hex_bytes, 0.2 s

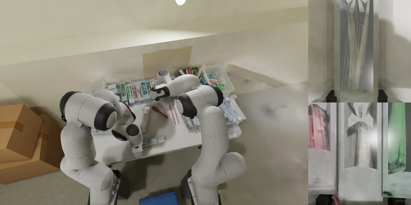R 48 1109 782, 0 100 0, 98 0 20, 62. L -132 1125 393, 0 100 6, 20 6 -98, 38. Camera 1148, -1 84 55, 100 2 0

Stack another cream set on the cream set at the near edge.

800800800800800800BDF8057FC805800800800335
